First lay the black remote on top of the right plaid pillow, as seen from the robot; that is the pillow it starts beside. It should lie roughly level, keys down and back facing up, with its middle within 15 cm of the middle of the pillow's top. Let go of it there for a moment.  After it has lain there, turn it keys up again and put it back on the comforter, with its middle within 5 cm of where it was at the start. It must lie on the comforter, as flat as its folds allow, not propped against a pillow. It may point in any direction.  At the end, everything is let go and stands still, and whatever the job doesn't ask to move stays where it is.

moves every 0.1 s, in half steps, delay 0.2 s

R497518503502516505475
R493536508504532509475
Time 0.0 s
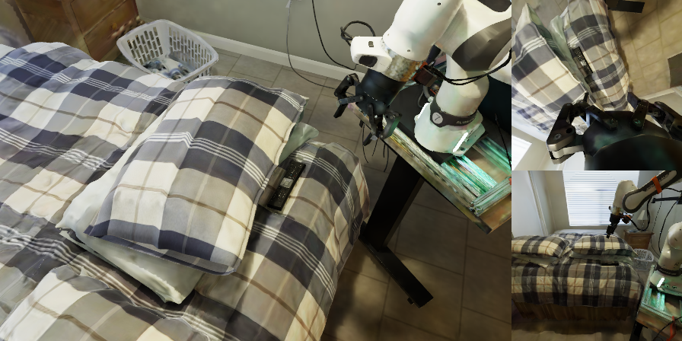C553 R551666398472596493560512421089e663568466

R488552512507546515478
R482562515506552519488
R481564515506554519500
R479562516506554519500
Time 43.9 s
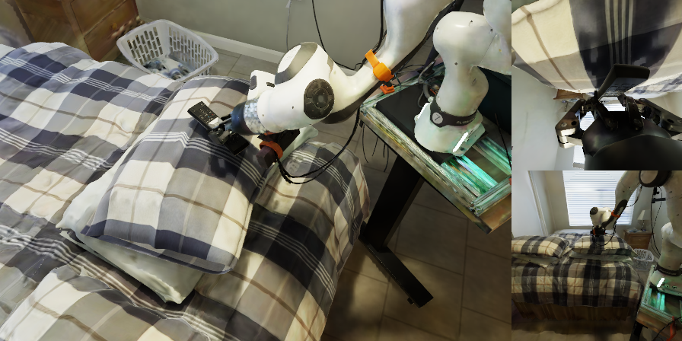C553 R472679415441568544441501419051e605576423

R474498510506492499490
R474496510506492499490
R476494511504492500490
R484492507504492500490
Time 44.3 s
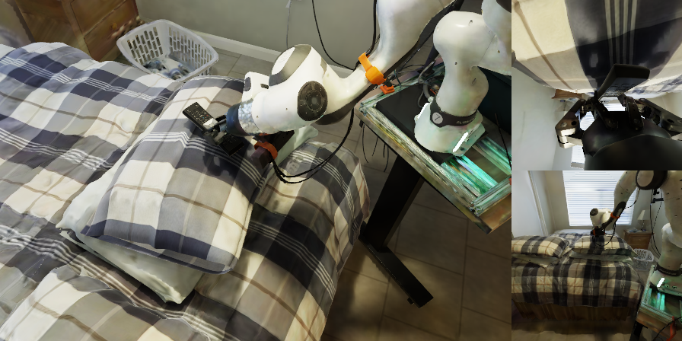C553 R469681416440567544442502419051e603578422

R489492505504492498490
R493490503504494498490
R493488503504494498490
R494488505504494498490
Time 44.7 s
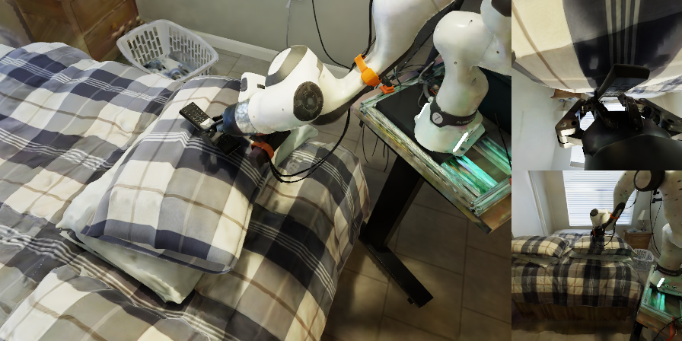C553 R468681417440567544442502418051e602579421

R495490504504494498490
R498494505
R502496504
R503496501
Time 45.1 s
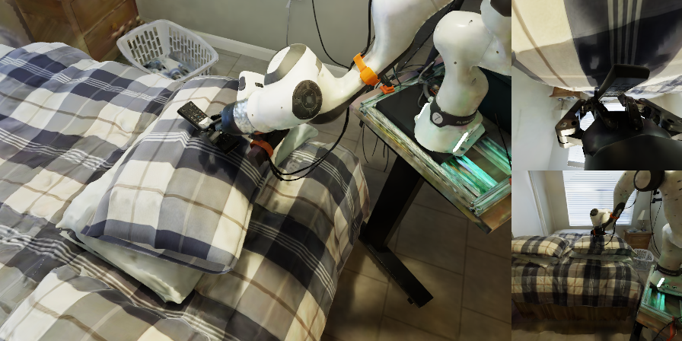C553 R467680417439566544444504417051e602579421

R503496501
R504496500
R504496500
R504496500
R504498500
R504498500
R504500500
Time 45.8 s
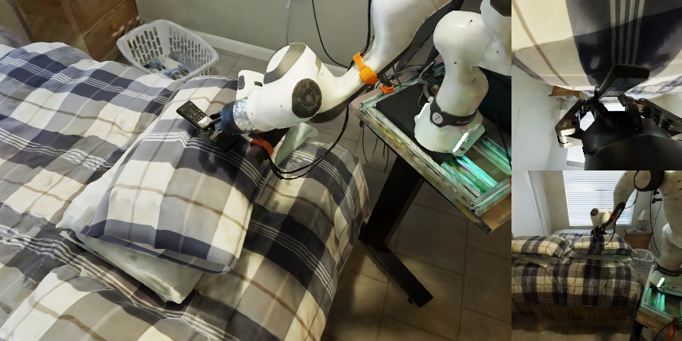C553 R467680417439566543445504417051e602579422

R504500500
R504502500
R504502500
R504502500
R504502500
R504502500
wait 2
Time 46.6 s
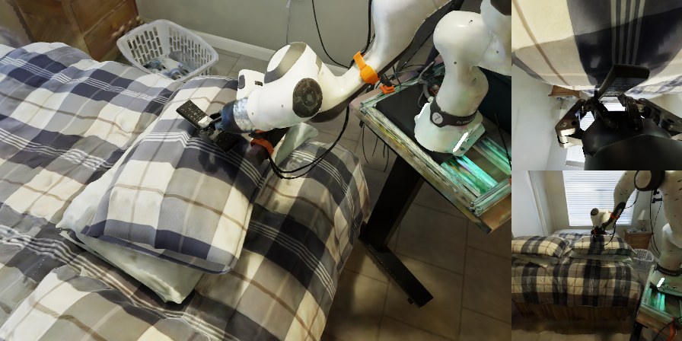C553 R467680417439566543445504416051e602579422

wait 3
R500506500
R500512500
R500518500
R497518499
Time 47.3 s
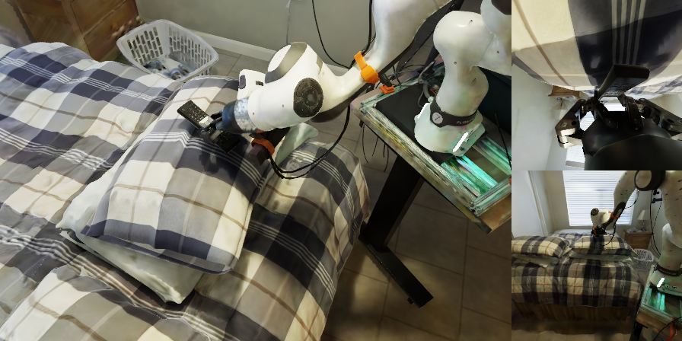C553 R467680417439566543445504416051e602578422

R495520498
R494524496
R492524497
R490522498499502503534
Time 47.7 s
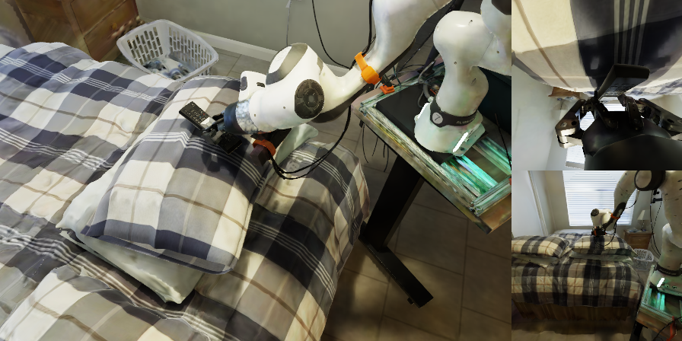C553 R468682418439567543445504417051e602579422

R489518496499502503534
R488514497499500503534
R488512497501500502526
R488512497501500502517
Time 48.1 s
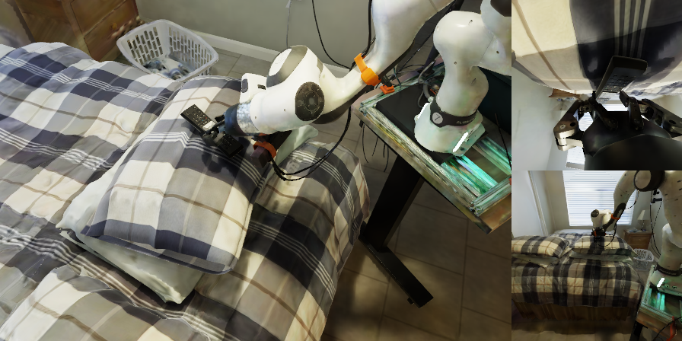C553 R469683418440567543445504417068e602579421

R488512499501500502508
R488512499
R488508499
R488502499
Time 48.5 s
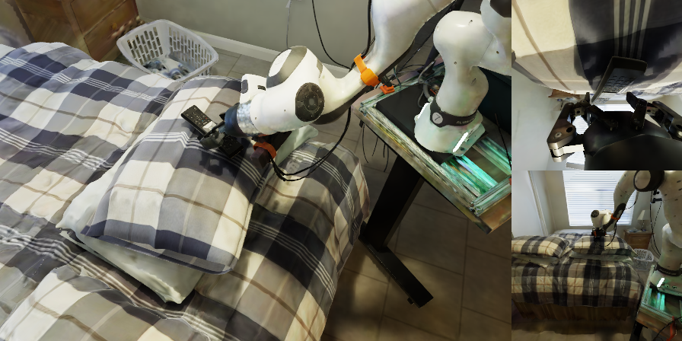C553 R469684418439567543445504417085e602579421

R490498498
R493496499
R497496499
hold
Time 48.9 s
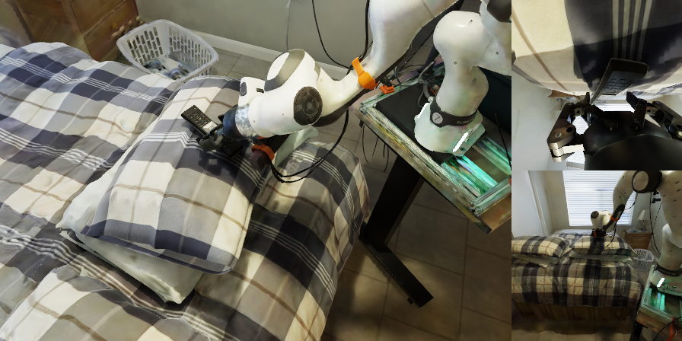C553 R467685417439566543445504417085e601580420

hold
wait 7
R516504493509504511500
R531506481518506520500
R543508474527510530500
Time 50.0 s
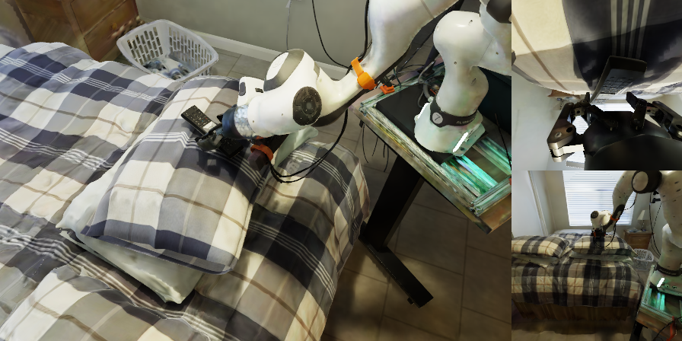C553 R467684417438565544445503417085e601581418

R551512468531512534500
R546510470533512538500
R538506478534512540500
R527504488534512541500
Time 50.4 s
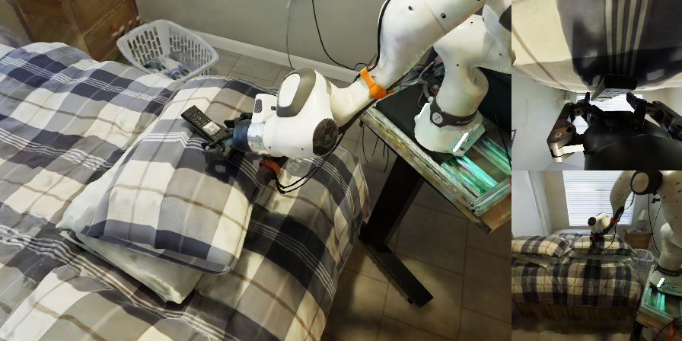C553 R473686412432550553441505419085e605583411

R521500493534512541500
R510496498526508532500
R504492494525506530500
R502490490527506530500
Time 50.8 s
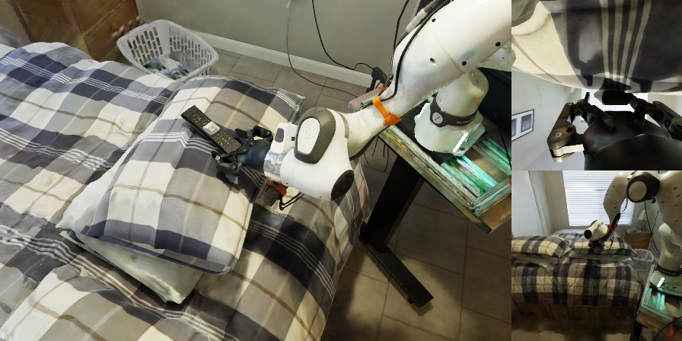C553 R478688411428529563436506424085e608590401

R502492490523506527500
R505494487527506530500
R509498485528508531500
R510500484524508529500
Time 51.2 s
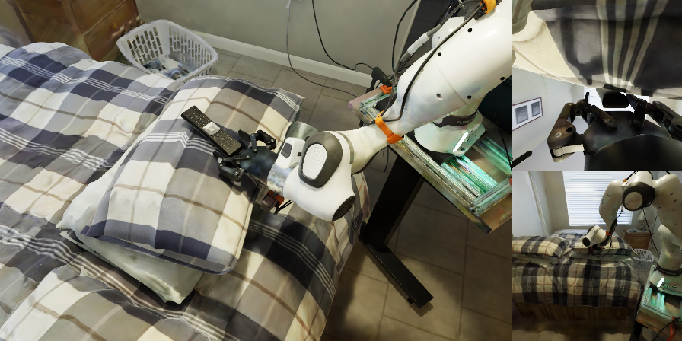C553 R478687410427514567433505426085e610597393

R509502485516506521500
R508502488510504513500
R507502490505504506500
R506502493
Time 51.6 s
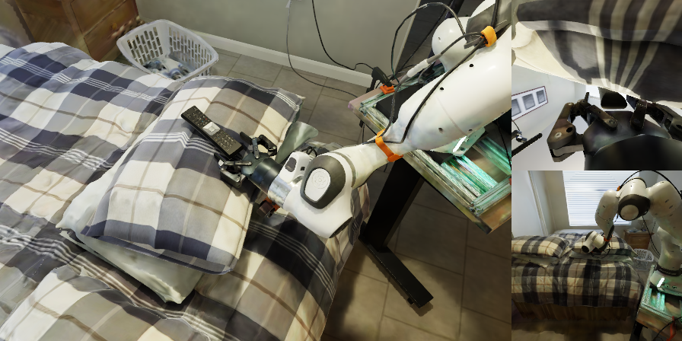C553 R479687409427500569431505427085e611604388

R506502493
R508502494
R506502495
R507502497
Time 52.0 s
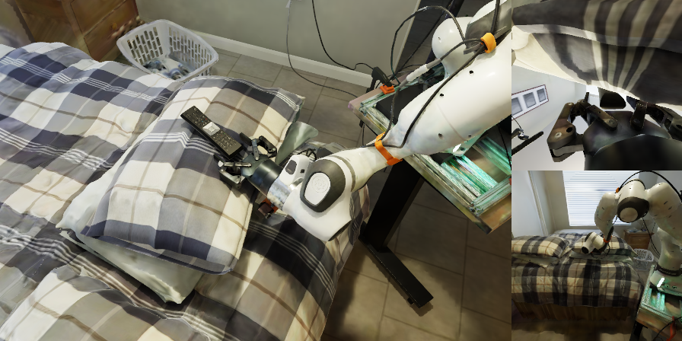C553 R479687409428499569431504428085e611606387

R505502498
R504502498
hold
hold
